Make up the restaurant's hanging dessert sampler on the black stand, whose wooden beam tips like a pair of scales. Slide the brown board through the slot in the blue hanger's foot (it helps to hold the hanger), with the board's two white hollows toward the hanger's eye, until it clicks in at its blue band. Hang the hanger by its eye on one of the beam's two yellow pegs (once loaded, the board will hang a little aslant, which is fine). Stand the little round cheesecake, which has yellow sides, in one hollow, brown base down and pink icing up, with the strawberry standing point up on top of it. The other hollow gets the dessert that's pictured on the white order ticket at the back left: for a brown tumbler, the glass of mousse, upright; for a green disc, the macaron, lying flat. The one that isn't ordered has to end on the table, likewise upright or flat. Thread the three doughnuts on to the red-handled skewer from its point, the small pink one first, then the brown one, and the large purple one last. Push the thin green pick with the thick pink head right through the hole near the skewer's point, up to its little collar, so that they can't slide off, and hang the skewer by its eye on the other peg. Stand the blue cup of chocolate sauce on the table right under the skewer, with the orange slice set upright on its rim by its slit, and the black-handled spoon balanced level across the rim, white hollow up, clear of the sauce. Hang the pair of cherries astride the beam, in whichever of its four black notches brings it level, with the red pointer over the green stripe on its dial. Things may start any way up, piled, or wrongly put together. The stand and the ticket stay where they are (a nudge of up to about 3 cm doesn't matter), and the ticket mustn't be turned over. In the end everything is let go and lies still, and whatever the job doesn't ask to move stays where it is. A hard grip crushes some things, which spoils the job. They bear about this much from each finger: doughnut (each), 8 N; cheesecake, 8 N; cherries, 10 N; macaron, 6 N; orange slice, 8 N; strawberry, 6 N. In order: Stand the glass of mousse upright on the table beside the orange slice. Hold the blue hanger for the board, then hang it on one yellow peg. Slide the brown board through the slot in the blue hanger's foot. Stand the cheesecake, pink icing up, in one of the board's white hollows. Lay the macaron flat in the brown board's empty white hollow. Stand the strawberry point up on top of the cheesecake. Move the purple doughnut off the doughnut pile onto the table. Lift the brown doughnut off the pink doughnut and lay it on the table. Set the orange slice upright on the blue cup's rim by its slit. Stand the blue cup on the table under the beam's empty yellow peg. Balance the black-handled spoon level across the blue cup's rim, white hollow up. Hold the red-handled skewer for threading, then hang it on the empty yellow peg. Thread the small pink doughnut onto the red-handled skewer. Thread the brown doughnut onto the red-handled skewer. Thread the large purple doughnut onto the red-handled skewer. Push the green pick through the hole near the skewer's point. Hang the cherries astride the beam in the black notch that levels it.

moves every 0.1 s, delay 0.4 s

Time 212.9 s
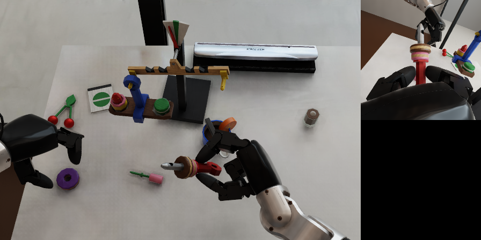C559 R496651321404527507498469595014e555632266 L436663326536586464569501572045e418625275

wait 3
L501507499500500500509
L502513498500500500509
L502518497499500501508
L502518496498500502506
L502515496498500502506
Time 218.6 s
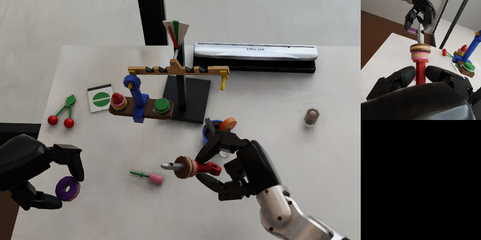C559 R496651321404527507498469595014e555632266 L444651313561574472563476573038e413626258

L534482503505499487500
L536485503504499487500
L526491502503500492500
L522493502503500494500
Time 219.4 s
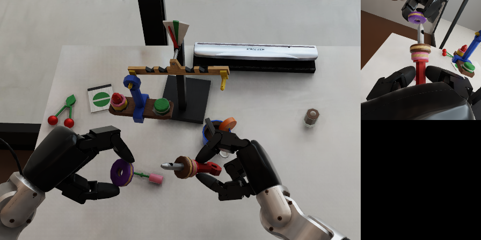C559 R496651321404527507498469595014e555632266 L467635313585550482547446570038e420634255

L511497500502500497500
L510497500
L510497500501500498500
L510497500501500498500
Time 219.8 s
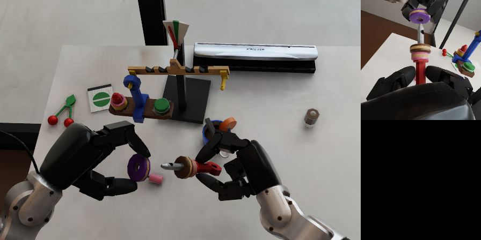C559 R496651321404527507498469595014e555632266 L474633313589543484542440568038e423637257

L509497500501500497500
L507498499
L504499499
L502499499
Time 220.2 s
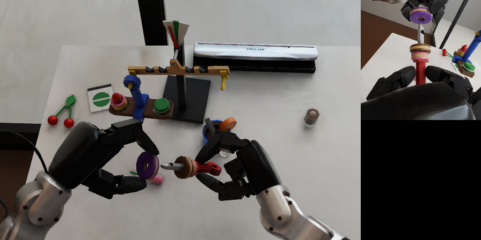C559 R496651321404527507498469595014e555632266 L477632314590541484540439568038e424638257

L502499499
L502499499
L502499499
hold
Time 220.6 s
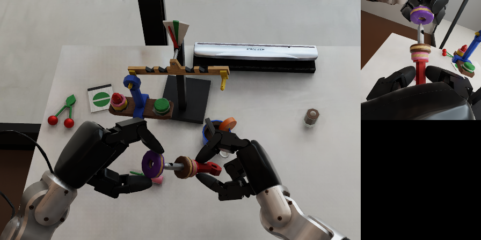C559 R496651321404527507498469595014e555632266 L478632314591539484539438568038e425639258

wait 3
L502502500500500504500
L505504500500501509500
L505505500499502510500
L505506501499501506500
L504507502
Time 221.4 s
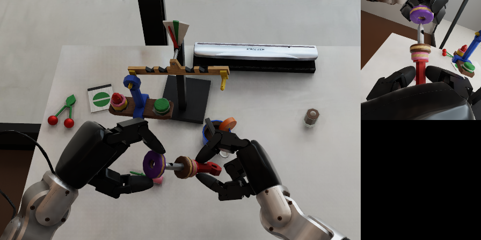C559 R496651321404527507498469595014e555632266 L479632314590540485539438568038e425639258

L503506501
L503506502
L504506502
L503505502
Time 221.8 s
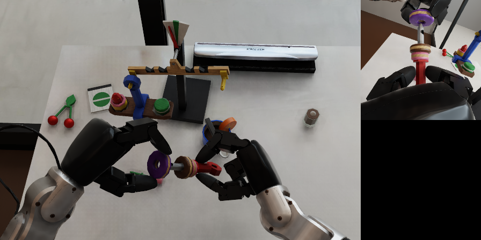C559 R496651321404527507498469595014e555632266 L481633314587547483545441567038e425639260

L503505502
L504505502
L503504501
L504504501
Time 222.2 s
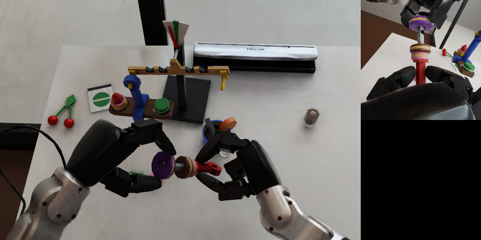C559 R496651321404527507499469595014e555632266 L482634314586547483545441567038e426639261

L505505502
L505505502
L505505502
L505506502
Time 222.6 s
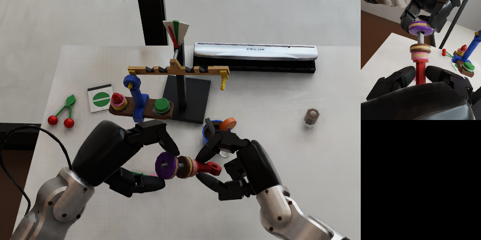C559 R496651321404527508499468595014e555632266 L483636315586548483545442567038e427640261

L505506502
L503503501
L502501500
L501500500
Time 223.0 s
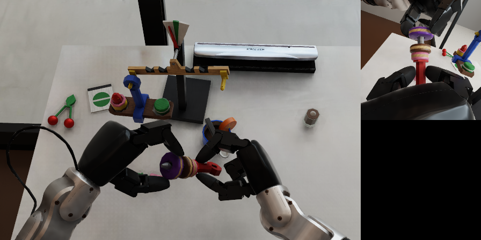C559 R496651321404527507499469595014e555632266 L485637315586548483545442567038e428640262

hold
hold
hold
L500500500500500500522
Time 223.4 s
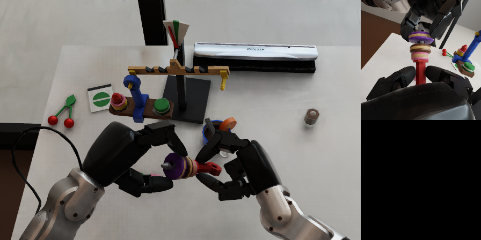C559 R496651321404527507498469595014e555632266 L486638316586548483545442567038e429641262

L500500500500500500522
L500500500500500500515
L500501500500500500511
L500501500500500500508
L500501500500500500506
L500500500500500500506
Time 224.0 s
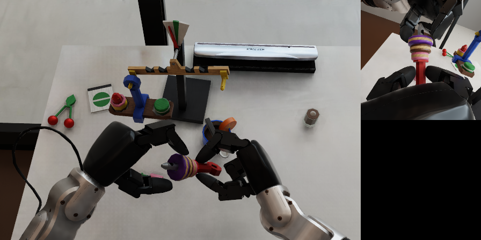C559 R496651321404527507498469595014e555632266 L486638316586548483545442567045e429641262

L500500500500500500505
L500500500499500500505
L500500500499500500505
L500500500500500500505
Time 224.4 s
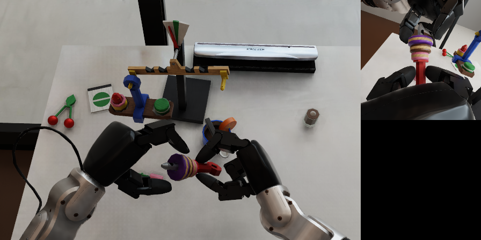C559 R496651321404527507498469595014e555632266 L486639316586548483545442567050e429641262

L487493502500500500505
L474485505
L478486504
L482492503500499501500
L482499502499497504500
L478508501496493509500
L478514500494490513500
L478519501494489516500
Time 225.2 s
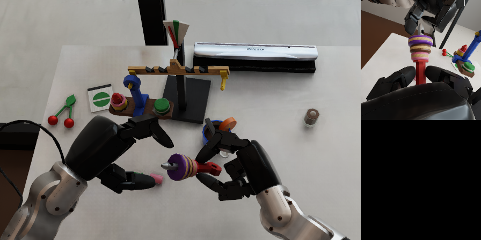C559 R496651321404527507498469595014e555632266 L479636317585549483546442568050e425638262

L479521502494488517500
L483522503494488517500
L487522503493488518500
L492523503493488518500
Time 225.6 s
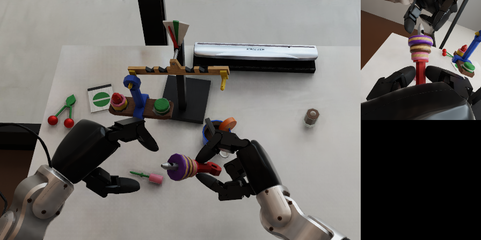C559 R496651321404527507498469595014e555632266 L474639317581557486547451574050e422636259

L494523503493488518500
L499522504493488518500
L502522505493488519500
L503521505494489517500
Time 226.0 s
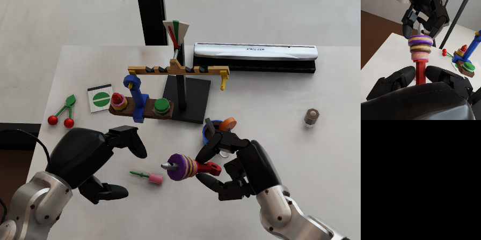C559 R496651321404527507498469595014e555632266 L469648317567574491545469584050e422636259

L501520503494490515500
L499518502495491513500
L498511501497494509500
L498509502498495508500
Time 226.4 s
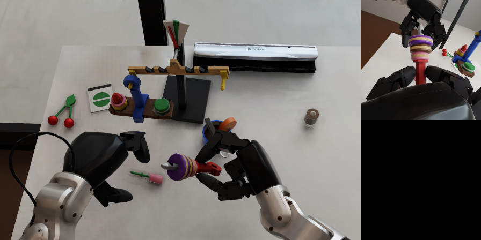C559 R496651321404527507498469595014e555632266 L470654319554584492540483590050e425638262

L498508502498495507500
L499509503498495507500
L499509502498495508500
L499509503498495508500
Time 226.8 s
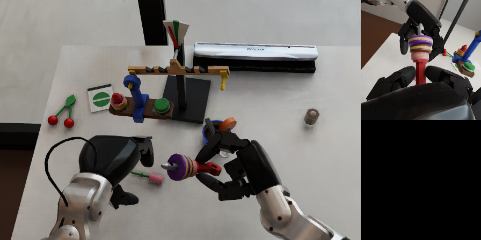C559 R496651321404527507498469595014e555632266 L471659319543590491534493594050e429640266

L499507502499495506500
L497504502499497504500
L497501501
L498500501
